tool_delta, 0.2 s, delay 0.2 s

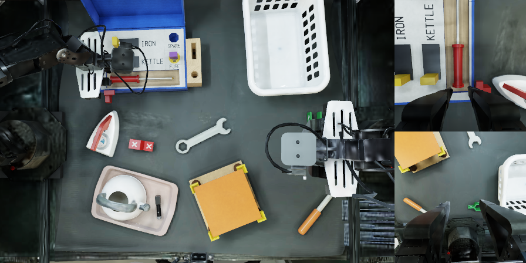R 204 578 -6, -24 97 1, -1 -1 100, 44. L -236 773 174, 18 98 -5, 2 -5 -100, 21. Camera 857, -1 100 4, 100 1 0

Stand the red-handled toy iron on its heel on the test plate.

R500500500500500500501 L496536466486484448499
